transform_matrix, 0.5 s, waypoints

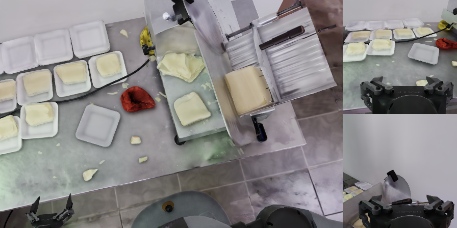R 291 -574 571, 84 46 -27, 48 -88 0, 102. L 313 329 143, 78 -25 -57, -29 -96 1, 102. Camera 145 -21 1202, 26 -10 -96, -38 -93 0
right matrix: 0.240 0.480 0.844 0.291 0.133 -0.877 0.462 -0.574 0.962 0.001 -0.274 0.571; gripper: 0.102
left matrix: 0.551 -0.291 0.783 0.313 -0.156 -0.957 -0.245 0.329 0.820 0.013 -0.572 0.143; gripper: 0.102

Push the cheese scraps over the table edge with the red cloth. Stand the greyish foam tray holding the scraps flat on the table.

right matrix: 0.076 0.562 0.823 0.206 0.109 -0.825 0.554 -0.449 0.991 0.048 -0.124 0.469
left matrix: 0.522 -0.566 0.639 0.383 -0.410 -0.823 -0.394 0.245 0.748 -0.056 -0.661 0.128
